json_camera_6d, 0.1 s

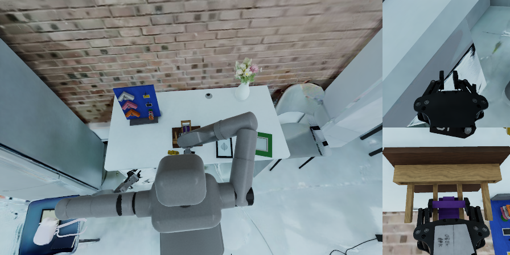R -30 40 1269, -3 -9 100, -100 8 -2, 60. L -365 297 1342, 40 -52 75, 69 71 13, 18. Camera 1220, -1 -47 -88
{"right": {"position": [-0.030, 0.040, 1.269], "rotation": [0.080, 0.993, 0.092, -0.996, 0.083, -0.024], "gripper": 0.060}, "left": {"position": [-0.365, 0.297, 1.342], "rotation": [0.602, -0.471, -0.644, 0.691, 0.711, 0.126], "gripper": 0.018}}

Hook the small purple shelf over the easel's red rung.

{"right": {"position": [-0.029, 0.044, 1.275], "rotation": [0.078, 0.993, 0.094, -0.997, 0.080, -0.022], "gripper": 0.019}, "left": {"position": [-0.365, 0.297, 1.342], "rotation": [0.603, -0.471, -0.644, 0.692, 0.711, 0.127], "gripper": 0.020}}
